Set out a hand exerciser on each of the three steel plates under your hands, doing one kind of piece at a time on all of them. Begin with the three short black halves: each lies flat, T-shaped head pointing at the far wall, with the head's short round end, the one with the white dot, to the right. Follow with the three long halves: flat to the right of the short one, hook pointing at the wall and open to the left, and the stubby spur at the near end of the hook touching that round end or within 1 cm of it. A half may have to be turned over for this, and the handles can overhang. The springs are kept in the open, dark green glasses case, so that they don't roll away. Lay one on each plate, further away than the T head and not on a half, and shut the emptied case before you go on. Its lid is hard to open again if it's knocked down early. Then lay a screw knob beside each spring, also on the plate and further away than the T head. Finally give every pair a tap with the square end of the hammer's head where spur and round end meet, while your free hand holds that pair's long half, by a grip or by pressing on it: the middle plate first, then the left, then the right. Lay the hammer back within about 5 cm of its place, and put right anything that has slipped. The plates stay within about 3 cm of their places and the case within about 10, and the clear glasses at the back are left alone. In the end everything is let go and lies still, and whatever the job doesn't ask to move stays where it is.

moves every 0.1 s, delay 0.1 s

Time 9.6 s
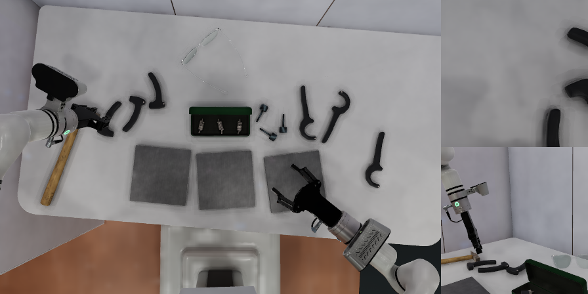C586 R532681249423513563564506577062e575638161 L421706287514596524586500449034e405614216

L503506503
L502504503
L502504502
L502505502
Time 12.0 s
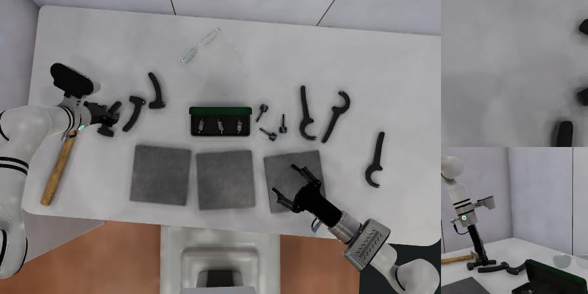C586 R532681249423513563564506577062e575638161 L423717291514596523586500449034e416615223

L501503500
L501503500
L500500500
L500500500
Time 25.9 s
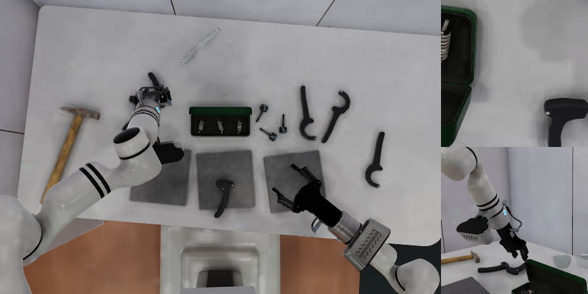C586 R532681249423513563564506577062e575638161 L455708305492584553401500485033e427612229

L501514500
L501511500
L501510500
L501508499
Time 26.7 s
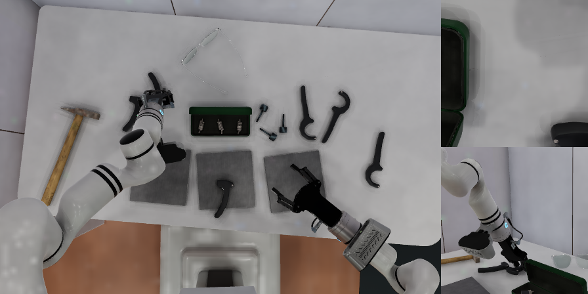C586 R532681249423513563564506577062e575638161 L455715305493584553401501485024e432616228

L500501499500500500480
L500501499500500500482
L500501499500500500482
L500501499500500500482
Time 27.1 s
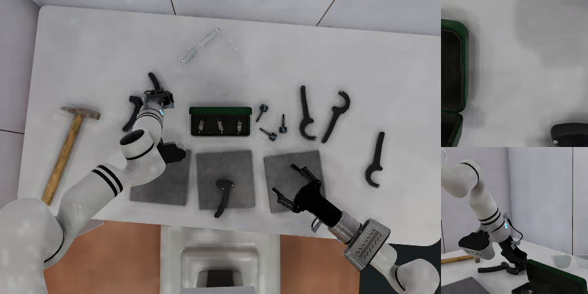C586 R532681249423513563564506577062e575638161 L455716305493584553401501485019e432616227

L500495499
L500490499
L499478498
L499470496
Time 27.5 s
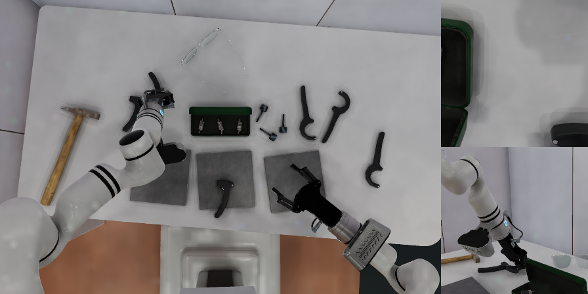C586 R532681249423513563564506577062e575638161 L456712304493584553401501486019e429614228

L499472496
L498479495
L499489496
L499497499
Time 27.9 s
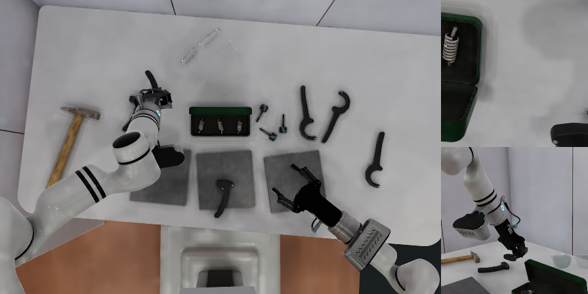C586 R532681249423513563564506577062e575638161 L456703302493584553401500486019e424611229

hold
hold
hold
hold
R495502500501501498474 L503496496497499498490
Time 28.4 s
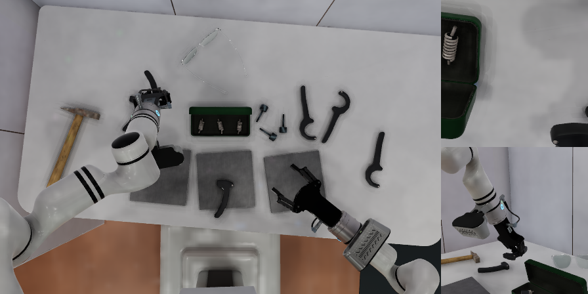C586 R532681249423513563564506577062e574638160 L455703302492584553401500485019e423610230

R489503501501503496474 L505493491495498496490
R479507501501506493482 L509486486491496493490
R473509502502509491500 L512484480488494490490
R469510502503510493500e466494473 L515482478487494489490
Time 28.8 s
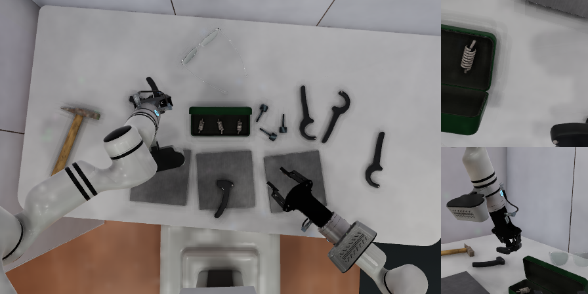C586 R526682249428518567568499574037e568638156 L458700297497590544402506481019e421607231

R470509503503511495500e469492479 L515485476486494489490
R472508504503510500500 L516486476486494489490
R471506505504509504500 L517488476486494489490
R470507504502503509500 L516490476485494490490
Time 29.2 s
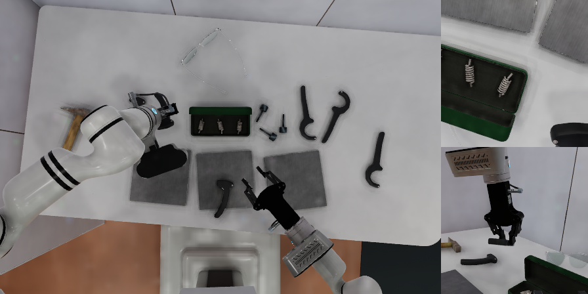C586 R511686251438516577577491563037e556637151 L466694286510597522406517469019e419603232

R471508504500498512500 L517491475485494490490
R469506505499493510500 L519491475485494489490
R466505504497489508500 L519492474485494489490
R469507503495488504500e517508530 L520493474485494489490
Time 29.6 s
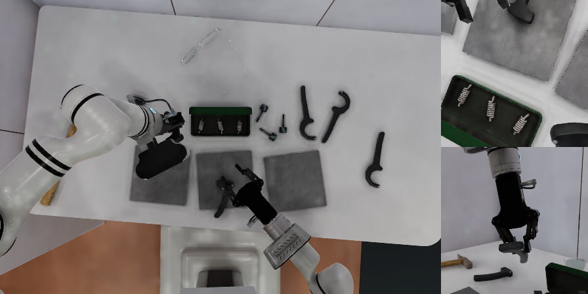C586 R499690252431509572572504569037e559640160 L472690275523597503413522457019e420602233

R471508502495488501500e518505528 L520494474485494489490
R483508501496492500500 L520494474485494489490
R491505501498496500500 L520494474486494489490
R496501500 L520495474486494489490
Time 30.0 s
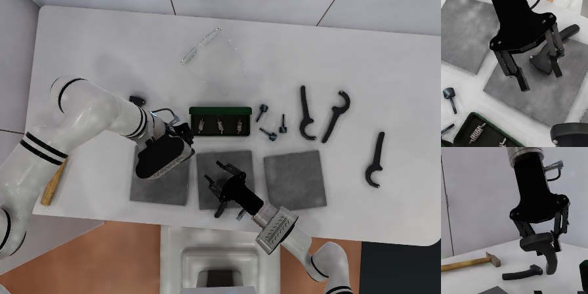C586 R491693253423512563564509577037e564642168 L480688265538591485420525445019e422604232

R498500501e509499504 L518495475487495490490
Re510499504 L511497484491497493490
R498502504 L508498489494498495490
R494502506 L507498490494497496490
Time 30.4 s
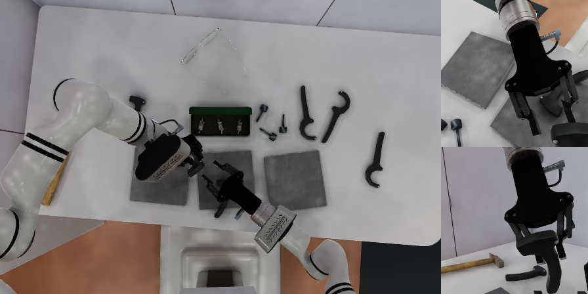C586 R491693253423512562563509577037e565642170 L485687258548584476426524437019e423607232

R488501508 L506498492496498497490
R488500509 L501499497
R490500508e500501510
R492500506e503501510
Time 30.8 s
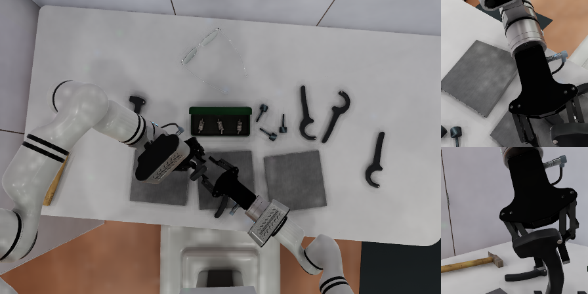C586 R486694256423512562563509577037e564643173 L486686256551582474428524435019e423607231

R494501505
R498501504
R496501503
R495501504
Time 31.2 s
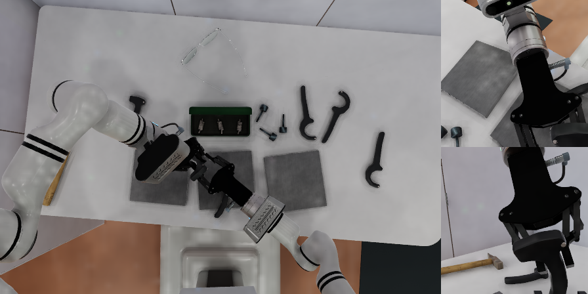C586 R485695258423512562563509577037e564643176 L486686256551582474428524435019e423607231

R493499505
R495499504e503500507
R498500502500500500463e505500505
R501500501499500500463
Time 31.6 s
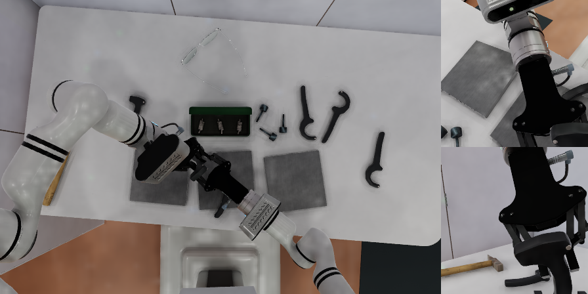C586 R483694259423512562563509577031e564643178 L486686256551582473428524435019e423607231

R501500501499500499475
R500500500500500500485
R500500500500500500485
R500500500500500500485
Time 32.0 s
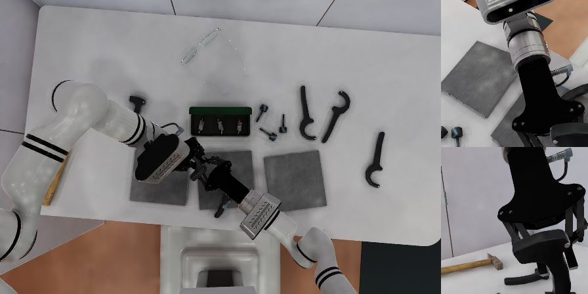C586 R483694259422512562563509577015e565643178 L486686256551582473428524435019e423607231

R500500501
hold
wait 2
L501501500500500500516
L501500500500500500516
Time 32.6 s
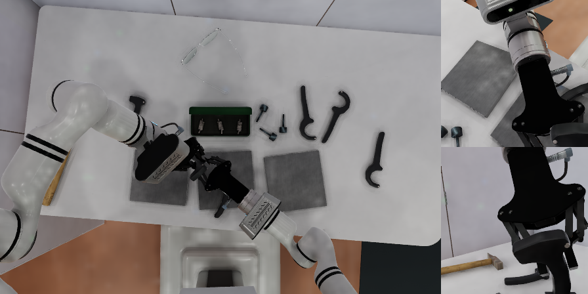C586 R483694259423513562563509577015e565643178 L486686256551582474428524435019e423607231

L500500500500501500513
hold
hold
hold
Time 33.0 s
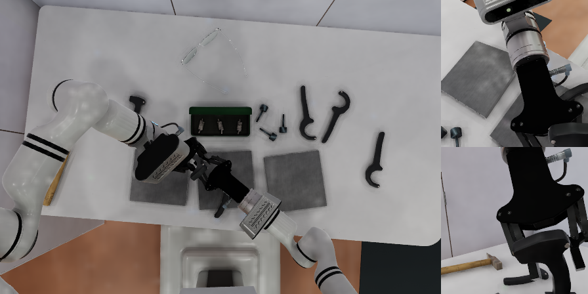C586 R483694259423513562563509577015e565643178 L486686256551582473427524435032e423607231

hold
L497495501
L493489503
R501500499499501500490 L487483508501501501500
R501500498498501500490 L483480511503502501500
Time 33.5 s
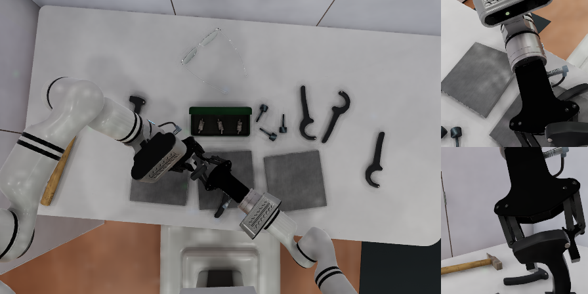C586 R483694259423513562563509577015e566643177 L484683257550582473427523436032e422605232

R507502496492503498490 L479489514507506502500
R513504493487505496490e527493480 L477500515509511504500
R519507490484507495490e532490480 L477507515511513506500
R523511489481508494490 L477510516512513507500
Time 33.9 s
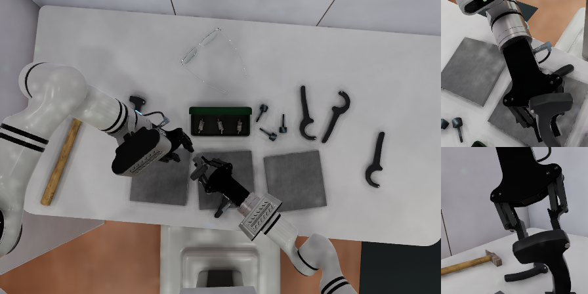C586 R485693257426521563567517573015e571641173 L477680262545586476420527447032e421601233

R523509489481508494490 L477511516512513507500
R523508489481507494490 L477511517512513506500
R522508489481507494490 L477511517512514506500
R521507489482507494490 L476511517513514506500
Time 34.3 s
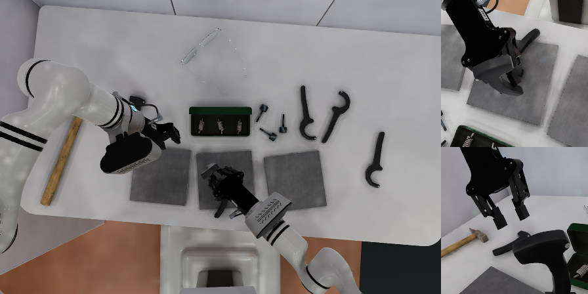C586 R493696252435545561576532556015e584636170 L467685269532593485408527472032e420600234

R520505488482507494490 L476511516513513506500
R520505489481507494490 L475512516512513506500
R519505489481507495490 L475512516512514507500
R519505488482507495490 L476511516512513507500
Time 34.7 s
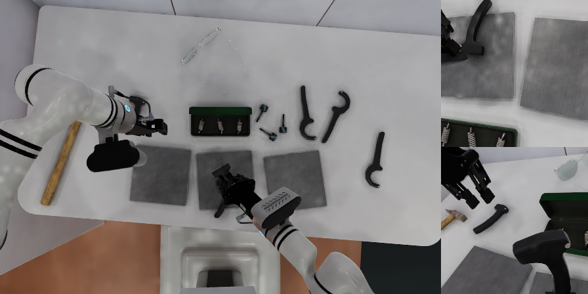C586 R500698248444564553583541538015e590633175 L458690276523597496403523496032e416600232

R519504488482507495490 L476511516512513506500
R518503488482507495490 L475511516512514506500
R518502489482507495490 L475511516512514506500
R518502488481507495490e504493533 L476511516512513506500
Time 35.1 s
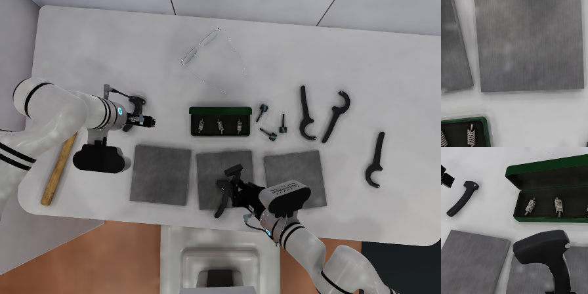C586 R508699243454580539589543517015e593631185 L450694282516598510403514519032e411602229

R517502488481506495490e503491534 L476511516512513506500
R517502489482505495490 L476511515512513506500
R517502488482506495490 L481508512509510505500
R519502488482507495490 L486506508507507504500
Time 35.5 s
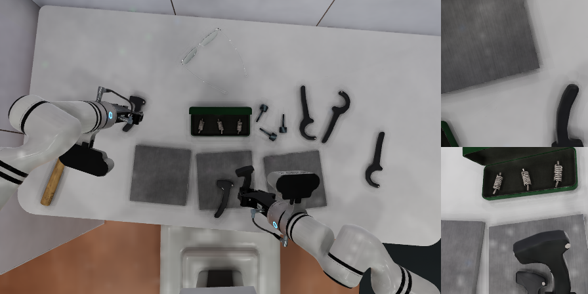C586 R515700238461590520592540497015e594628196 L441698288512597522407503537032e407603225

R518502488482507495490 L494502505504504502500
R518502487482506495490 L496502501
R517501487481506495490
R518501488481507495490
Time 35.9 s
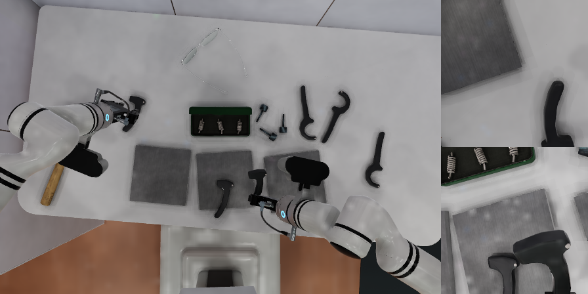C586 R521701233468595499592531478015e593625205 L440699290511596525409500540032e406604224

R517501488482507495490
R517501487482507495490
R517501487482506496490
R517501487481506496490
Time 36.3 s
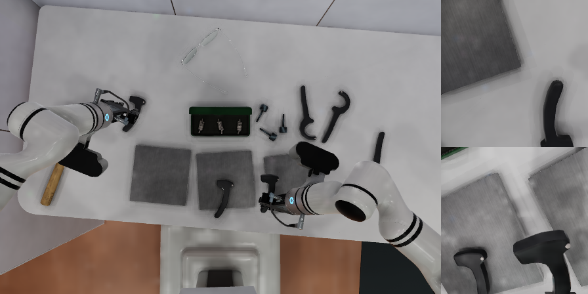C586 R528702229472594480591520463015e591623211 L440699290511596525409500541032e406604224

R517501487481507496490
R515500488482506496490
R511507490486504497490
R507514492490503498490
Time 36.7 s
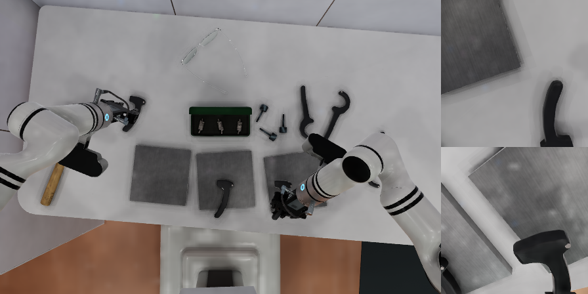C586 R535704224473587458587503451015e587622216 L440699290511596525409500541032e406604224

R502519494495501499490
R499522496
R498516498
R500509498
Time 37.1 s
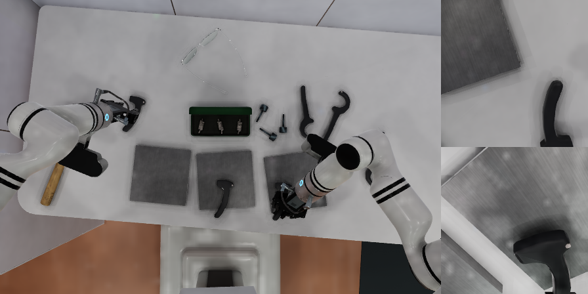C586 R536711223473585454586500450015e583623218 L440699290511596525409500541032e406604224

R500504499500500500514
R500502499500500500513
R501501499500500500511
R501500498
